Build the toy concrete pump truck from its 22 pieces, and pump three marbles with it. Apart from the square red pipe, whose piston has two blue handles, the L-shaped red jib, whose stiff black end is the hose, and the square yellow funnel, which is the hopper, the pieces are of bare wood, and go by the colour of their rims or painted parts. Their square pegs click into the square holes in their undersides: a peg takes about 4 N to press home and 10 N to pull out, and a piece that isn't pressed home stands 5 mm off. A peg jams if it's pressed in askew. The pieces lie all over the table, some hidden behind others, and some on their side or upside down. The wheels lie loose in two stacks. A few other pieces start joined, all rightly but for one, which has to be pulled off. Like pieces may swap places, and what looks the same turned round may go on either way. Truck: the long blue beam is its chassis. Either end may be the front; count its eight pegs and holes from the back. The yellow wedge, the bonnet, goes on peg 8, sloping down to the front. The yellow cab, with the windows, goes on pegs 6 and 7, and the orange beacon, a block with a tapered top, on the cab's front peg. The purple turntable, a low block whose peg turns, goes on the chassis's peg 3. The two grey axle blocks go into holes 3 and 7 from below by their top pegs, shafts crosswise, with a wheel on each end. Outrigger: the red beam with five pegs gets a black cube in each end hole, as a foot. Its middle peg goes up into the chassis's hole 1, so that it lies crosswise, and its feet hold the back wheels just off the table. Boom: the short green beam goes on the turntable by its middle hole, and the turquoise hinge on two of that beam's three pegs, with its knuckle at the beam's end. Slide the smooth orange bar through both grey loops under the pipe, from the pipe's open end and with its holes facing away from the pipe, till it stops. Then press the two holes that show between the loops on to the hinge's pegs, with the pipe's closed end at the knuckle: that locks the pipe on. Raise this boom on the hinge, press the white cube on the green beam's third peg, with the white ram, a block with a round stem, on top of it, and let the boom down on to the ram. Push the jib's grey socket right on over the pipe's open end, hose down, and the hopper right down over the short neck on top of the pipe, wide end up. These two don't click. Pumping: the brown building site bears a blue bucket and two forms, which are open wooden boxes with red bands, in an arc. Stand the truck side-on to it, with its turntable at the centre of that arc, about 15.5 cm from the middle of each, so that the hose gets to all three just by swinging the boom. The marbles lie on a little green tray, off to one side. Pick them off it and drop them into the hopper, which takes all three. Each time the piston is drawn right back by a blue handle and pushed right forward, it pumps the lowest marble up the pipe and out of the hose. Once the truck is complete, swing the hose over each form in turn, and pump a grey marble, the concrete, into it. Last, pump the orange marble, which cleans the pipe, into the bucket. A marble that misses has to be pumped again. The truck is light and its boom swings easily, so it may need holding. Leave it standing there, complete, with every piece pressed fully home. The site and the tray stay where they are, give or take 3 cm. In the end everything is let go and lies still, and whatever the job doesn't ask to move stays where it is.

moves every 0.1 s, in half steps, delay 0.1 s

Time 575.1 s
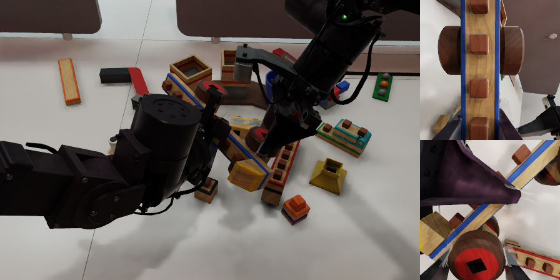C547 R520592334451584476511533594052 L507595345545540580535410525031

R509512508505500494518 L493510492
R511514509504502492514 L496514493
R508508506 L491528492494500508490
R508508506 L489526493494500508490
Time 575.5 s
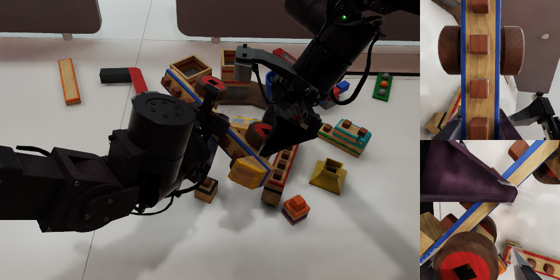C547 R520592335451584477512533594068 L507593345547537580532408523031

R508508506 L491526492494500508490
R506504505 L492524494494500508490
R504504505 L492522494496500508490
R504502505 L494520494496502508490
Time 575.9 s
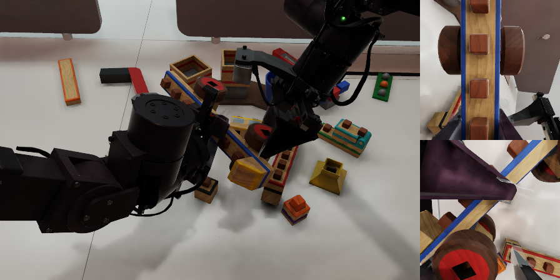C547 R521593335453585477512532594068 L507594345546537580532408524031

R512476511 L494518495496502508490
R520448517 L496514495498502507490
R528444523502516499500 L498516494498502507490
R531456526501532497500 L500516494498504507490
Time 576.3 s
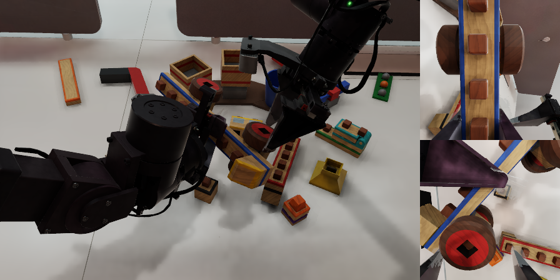C547 R524588338455587480516530594068 L506595344546538580533409525031

R525472519498540494500 L487506506501508508490
R518480517498542494500 L474496519504512513490
R514488517499542496520 L462488527510522518490
R514492517499544496520 L459486530513532521490
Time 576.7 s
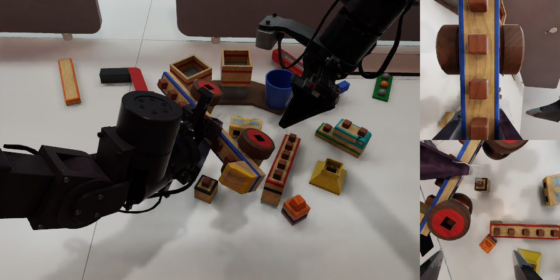C547 R530586343457590493542527587077 L503595346551541576541411520031

R510496518501544496511 L459484530514536523490
R507498521501544496500 L460484527514536523490
R503502522501544496500 L464480526514538523490
R498504521501542496500 L462480527514538523490
